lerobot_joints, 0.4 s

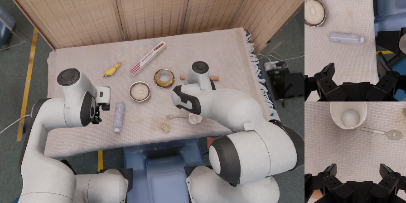R joints 10 3 -2 -146 0 148 132, 446 -191 114, -3 0 -100, -18 98 0, 85. L joints 0 -40 1 -154 -1 112 46, 325 252 302, -4 -1 -100, -100 -1 4, 85. Camera 75 6 1138, 32 1 -95, -3 -100 -2
{"right_j1.pos": 9.7, "right_j2.pos": 3.4, "right_j3.pos": -2.4, "right_j4.pos": -145.7, "right_j5.pos": 0.2, "right_j6.pos": 147.5, "right_j7.pos": 131.7, "right_grip.pos": 100, "left_j1.pos": 0.1, "left_j2.pos": -39.6, "left_j3.pos": 0.6, "left_j4.pos": -154.1, "left_j5.pos": -0.5, "left_j6.pos": 112.5, "left_j7.pos": 45.6, "left_grip.pos": 100}

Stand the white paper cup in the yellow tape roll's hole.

{"right_j1.pos": 5.7, "right_j2.pos": -14.2, "right_j3.pos": -3.5, "right_j4.pos": -167.1, "right_j5.pos": -2.0, "right_j6.pos": 152.7, "right_j7.pos": 134.4, "right_grip.pos": 100, "left_j1.pos": 0.1, "left_j2.pos": -39.6, "left_j3.pos": 0.6, "left_j4.pos": -154.1, "left_j5.pos": -0.5, "left_j6.pos": 112.5, "left_j7.pos": 45.6, "left_grip.pos": 100}
